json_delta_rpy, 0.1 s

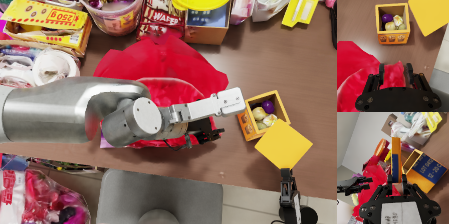R 214 -266 132, 97 22 14, 24 -53 -82, 16. L 305 -90 169, 25 -62 -74, -93 -37 0, 39. Camera 149 8 865, 23 0 -97, 12 -99 2

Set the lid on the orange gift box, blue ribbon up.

{"right": {"position": {"x": 13.8, "y": -1.3, "z": 6.6}, "rotation": {"roll": -7.8, "pitch": -1.5, "yaw": 0.1}, "grip": 0.00}, "left": {"grip": 0.54}}
